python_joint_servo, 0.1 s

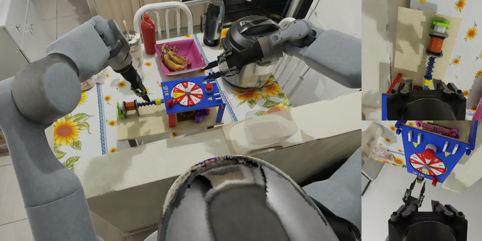R joints -116 -36 65 84 -100 -22 61, 530 -173 410, 14 87 -46, -95 -1 -30, 29. L joints 123 86 -47 -61 80 -14 -66, 584 36 283, -8 -31 -95, 99 10 -12, 44. Camera 4 48 1019, 51 -13 -85, -25 -97 0
right.servo_j([-2.017, -0.626, 1.142, 1.461, -1.741, -0.381, 1.064])
right.gripper.move(0.029)
left.servo_j([2.152, 1.509, -0.813, -1.057, 1.402, -0.241, -1.152])
left.gripper.move(0.044)

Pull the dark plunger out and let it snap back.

right.servo_j([-2.027, -0.619, 1.156, 1.462, -1.747, -0.373, 1.064])
left.servo_j([2.166, 1.541, -0.879, -1.050, 1.523, -0.209, -1.099])
